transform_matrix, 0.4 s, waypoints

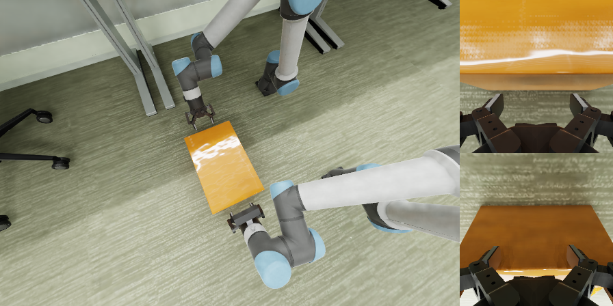R 552 -200 146, 3 53 -85, -100 3 -1, 85. L 566 259 137, -1 -47 -88, -100 2 0, 85. Camera 596 204 797, -14 -29 -94, -90 44 0
right matrix: -0.022 -0.999 0.026 0.552 -0.848 0.032 0.529 -0.200 -0.529 -0.010 -0.848 0.146; gripper: 0.085
left matrix: -0.022 -1.000 -0.011 0.566 -0.880 0.024 -0.473 0.259 0.474 -0.001 -0.881 0.137; gripper: 0.085

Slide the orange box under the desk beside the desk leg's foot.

right matrix: -0.025 -1.000 0.017 0.550 -0.846 0.030 0.532 -0.192 -0.532 -0.001 -0.847 0.123
left matrix: -0.020 -1.000 -0.014 0.563 -0.882 0.025 -0.471 0.250 0.471 0.003 -0.882 0.120
